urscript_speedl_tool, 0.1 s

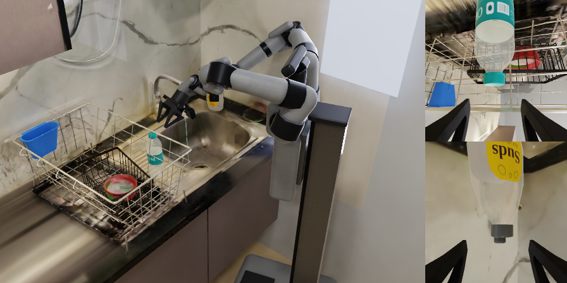R 7 985 1947, 2 54 84, -100 2 1, 62. L -185 944 1509, -57 68 -46, 62 -1 -79, 50. Camera 1174, 0 56 83, 100 0 0

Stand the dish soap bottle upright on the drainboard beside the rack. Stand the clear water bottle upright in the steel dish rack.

speedl(in_tool([-0.003, 0.006, -0.004, 0.00, 0.00, 0.00]), a=5) # right
rq_move(76) # right
speedl(in_tool([0.002, -0.011, -0.013, -0.01, 0.00, -0.05]), a=5) # left
rq_move(107) # left
